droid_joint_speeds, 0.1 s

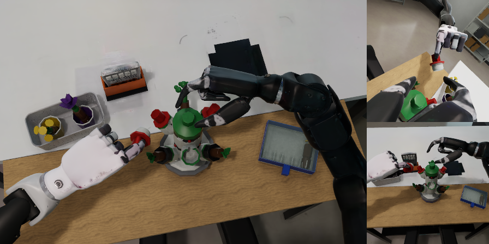R joints -58 -24 18 12 16 -2 48, 447 11 308, -41 81 -41, 66 58 48, 44, tips 1 89 169, 0 150 180, -12 94 122, -29 102 125, -46 105 121. L joints -56 63 -61 -14 33 -11 34, 414 115 274, 48 -67 -57, -4 -66 75, 21, tips -2 107 157, -3 155 162, 11 110 106, 31 106 108, 49 108 108. Camera 181 63 1005, 34 -5 -94, -15 -99 0

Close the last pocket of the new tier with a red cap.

[0.35, -0.19, -0.20, -0.45, 0.14, 0.30, -0.17, 0.47, 0.000, 0.000, 0.000, 0.000, 0.000, 0.000, 0.000, 0.000, 0.000, 0.000, 0.000, 0.000, 0.000, 0.000, 0.000, -0.18, 0.06, -0.03, -0.36, -0.43, 0.29, -0.61, 1.00, 0.000, 0.000, 0.000, 0.000, 0.000, 0.000, 0.000, 0.000, 0.000, 0.000, 0.000, 0.000, 0.000, 0.000, 0.000]
